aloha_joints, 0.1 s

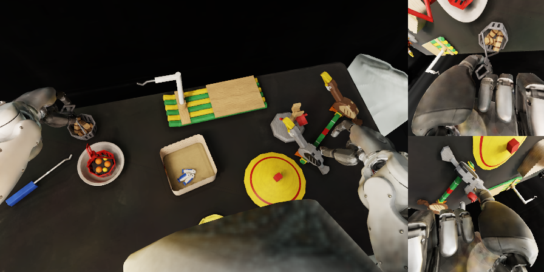R joints -5 -20 106 119 -131 34 -31, 403 -349 102, 35 23 -91, -59 81 -2, 42, tips -58 -64 202, -54 -116 202, -28 -75 100, -8 -78 94, 10 -86 82. L joints 86 -50 -5 64 -77 8 -12, 614 307 122, 13 -28 -95, 92 40 0, 12, tips -43 85 192, -43 106 192, -26 77 97, -6 80 93, 13 86 84. Camera 180 34 788, 41 -8 -91, -20 -98 0
[1.510, -0.864, -0.084, 1.117, -1.345, 0.141, -0.205, 0.12, -0.043, 0.085, 0.192, -0.043, 0.106, 0.192, -0.026, 0.077, 0.097, -0.006, 0.080, 0.093, 0.013, 0.086, 0.084, -0.085, -0.343, 1.858, 2.081, -2.285, 0.590, -0.540, 0.44, -0.058, -0.064, 0.202, -0.054, -0.116, 0.202, -0.028, -0.075, 0.100, -0.008, -0.078, 0.094, 0.010, -0.086, 0.082]

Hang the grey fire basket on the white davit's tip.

[1.536, -0.824, -0.078, 1.107, -1.352, 0.180, -0.183, 0.00, -0.043, 0.085, 0.192, -0.043, 0.106, 0.192, -0.026, 0.077, 0.097, -0.006, 0.080, 0.093, 0.013, 0.086, 0.084, -0.085, -0.343, 1.858, 2.081, -2.285, 0.590, -0.540, 0.47, -0.058, -0.064, 0.202, -0.054, -0.115, 0.202, -0.028, -0.075, 0.100, -0.008, -0.078, 0.094, 0.010, -0.086, 0.082]
